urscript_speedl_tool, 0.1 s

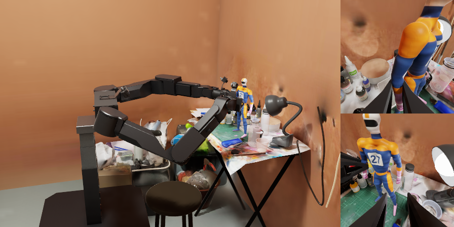R 357 552 1666, 64 23 73, 75 -1 -66, 30. L 366 581 1830, 94 19 -27, -27 -3 -96, 13. Base. Camera 771, 0 34 94, 100 0 0

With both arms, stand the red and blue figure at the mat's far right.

speedl(in_tool([-0.004, 0.012, -0.008, 0.00, 0.00, 0.00]), a=5) # right
rq_move(174) # right
speedl(in_tool([0.000, 0.000, 0.000, 0.00, 0.00, 0.00]), a=5) # left
rq_move(255) # left
set_base([0.000, 0.000, 0.00])
